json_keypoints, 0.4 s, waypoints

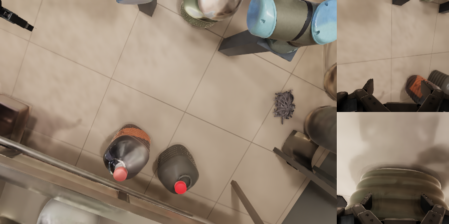R 306 -5 107, -63 7 -77, 4 -99 -12, 88. L -402 621 637, -18 -41 -89, 1 -91 42, 87. Camera -314 85 1531, -18 -14 -97, 43 -90 5
{"right": {"points": [381.3, -13.0, 199.6, 303.2, 48.5, 113.5, 308.0, -58.1, 100.2]}, "left": {"points": [-380.4, 670.2, 744.4, -401.4, 572.4, 659.3, -402.1, 669.8, 614.9]}}

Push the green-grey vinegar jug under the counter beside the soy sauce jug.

{"right": {"points": [372.4, -14.3, 197.6, 293.7, 46.7, 111.7, 298.3, -60.1, 99.0]}, "left": {"points": [-380.1, 670.4, 744.8, -401.2, 572.6, 659.6, -401.9, 669.9, 615.2]}}
